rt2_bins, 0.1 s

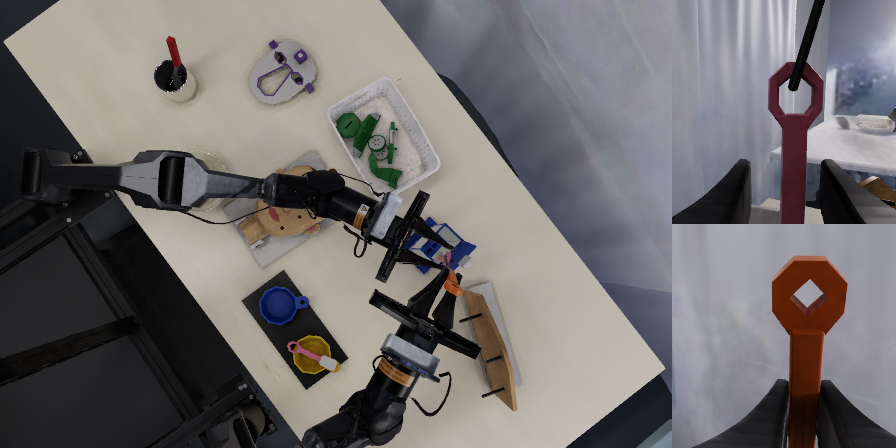R 448 -258 413, 89 43 13, 43 -90 0, 12. L 481 -243 267, 43 -87 23, -90 -44 1, 29. Camera 348 -131 1175, 3 3 -100, 80 -60 0

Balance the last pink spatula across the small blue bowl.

0 128 128 128 128 128 128 255 128 128 128 128 128 128 179
